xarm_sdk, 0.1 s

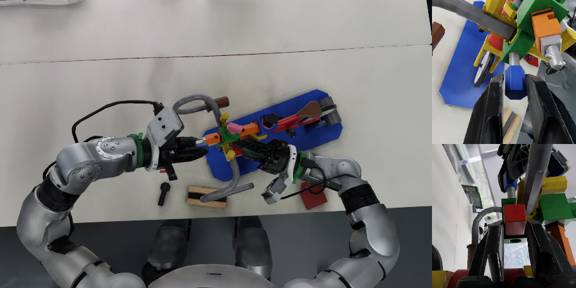R 276 -39 174, 24 95 19, 9 -22 97, 16. L 268 32 190, 16 -86 -49, -77 -42 48, 16. Camera 176 -7 862, 15 2 -99, 3 -100 -1
right.set_servo_cartesian([276.2, -38.7, 173.9, 78.8, -8.1, 167.3])
right.set_gripper_position(167)
left.set_servo_cartesian([268.0, 32.2, 189.8, 135.3, -46.6, -25.4])
left.set_gripper_position(168)

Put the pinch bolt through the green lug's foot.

right.set_servo_cartesian([274.7, -38.3, 174.3, 78.7, -8.0, 167.3])
right.set_gripper_position(0)
left.set_servo_cartesian([268.9, 29.0, 188.9, 135.1, -46.6, -25.3])
left.set_gripper_position(0)
